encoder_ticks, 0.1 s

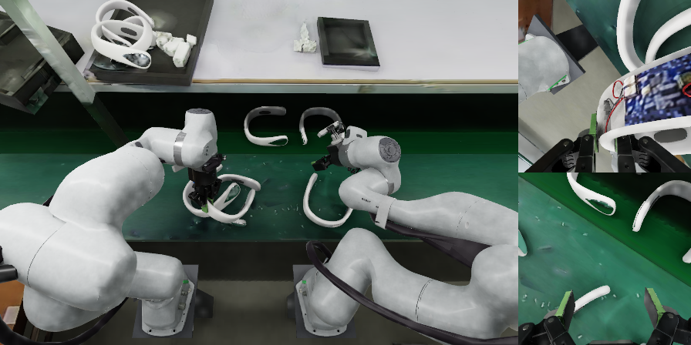R joints -125 47 98 -161 -59 159 -11, 440 -285 180, 43 32 -85, 60 -80 1, 88. L joints -6 -16 -17 -149 -14 104 -68, 241 130 189, -50 4 -87, 70 -57 -43, 20. Camera -102 -48 1116, 46 0 -89, 0 -100 0
631,2577,3166,217,1381,3860,1922,88,1978,1862,1855,347,1889,3236,1278,20

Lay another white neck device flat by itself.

631,2577,3166,217,1381,3860,1922,88,1985,1855,1849,343,1892,3237,1278,0
